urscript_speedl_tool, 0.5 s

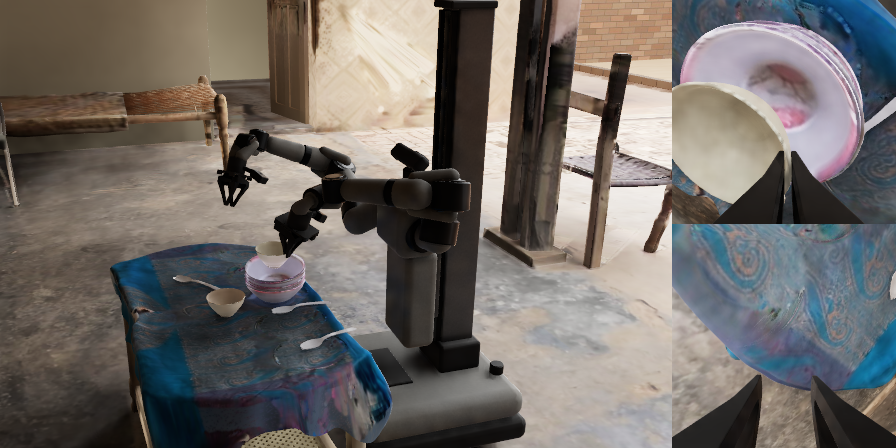R -322 692 2090, -19 92 -34, -44 -39 -81, 31. L -124 711 1733, -30 94 18, 78 35 -51, 4. Base. Camera 846, 0 34 94, 100 0 0

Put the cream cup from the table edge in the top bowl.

speedl(in_tool([0.068, 0.091, 0.049, 0.02, 0.05, -0.18]), a=5) # right
rq_move(164) # right
speedl(in_tool([-0.010, 0.024, 0.048, 0.00, 0.00, -0.02]), a=5) # left
rq_move(255) # left
set_base([0.000, 0.000, -0.002])
